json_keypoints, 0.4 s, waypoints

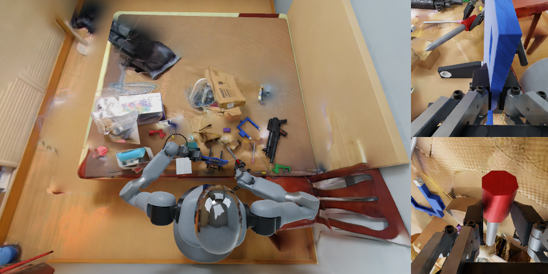R 348 -207 85, 57 1 -82, -59 70 -40, 30. L 322 34 185, -9 -86 -50, -99 11 -1, 8. Camera 68 44 1454, 32 2 -95, 8 -100 1
{"right": {"points": [279.5, -207.7, 183.4, 362.3, -224.5, 94.6, 332.9, -189.4, 74.6]}, "left": {"points": [333.1, 137.2, 245.1, 308.3, 35.2, 185.3, 336.2, 32.2, 185.5]}}

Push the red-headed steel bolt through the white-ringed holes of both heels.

{"right": {"points": [307.4, -251.0, 177.6, 382.7, -225.7, 87.1, 366.5, -218.8, 77.7]}, "left": {"points": [332.0, 137.2, 242.4, 310.9, 35.3, 181.7, 330.8, 33.2, 181.7]}}
